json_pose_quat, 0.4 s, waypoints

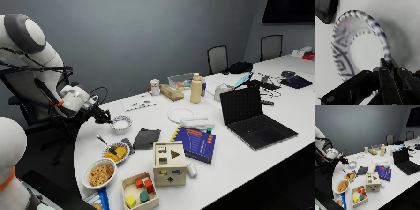R 565 218 65, 32 -51 -80, -42 68 -61, 9. Camera 23 -415 646, 77 38 -51, 42 -91 -5
{"arm": {"position": [0.565, 0.218, 0.065], "rotation": [0.088, -0.258, 0.912, -0.307], "gripper": 0.009}}

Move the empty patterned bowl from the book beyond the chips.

{"arm": {"position": [0.573, 0.248, 0.053], "rotation": [0.094, -0.265, 0.903, -0.326], "gripper": 0.000}}
